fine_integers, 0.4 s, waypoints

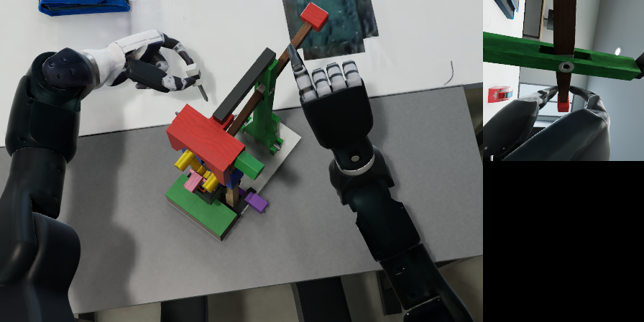R 543 -78 233, 95 30 12, -17 14 98, 16, tips 19 96 171, 20 132 188, 2 93 123, -16 98 125, -34 101 121. L 581 54 103, -33 -88 -32, 91 -22 -34, 15, tips 11 94 168, 13 132 179, 20 94 118, 37 92 111, 53 94 119. Camera 182 26 1018, 27 -3 -96, -11 -99 0
54328,-7801,23342,8251,13804,13629,1575,1920,9564,17127,2047,13205,18819,174,9286,12293,-1623,9835,12470,-3424,10080,12094,58104,5365,10258,15728,15818,-14535,1510,1106,9443,16807,1348,13224,17861,1998,9376,11779,3697,9204,11057,5312,9385,11857

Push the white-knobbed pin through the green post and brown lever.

54329,-7802,23344,8227,13789,13642,0,1930,9543,17137,2041,13139,18798,174,9286,12292,-1621,9838,12452,-3424,10080,12094,56808,2381,14993,11809,13200,-18297,0,1106,9438,16810,1347,13200,17852,1998,9376,11779,3697,9204,11056,5312,9385,11856
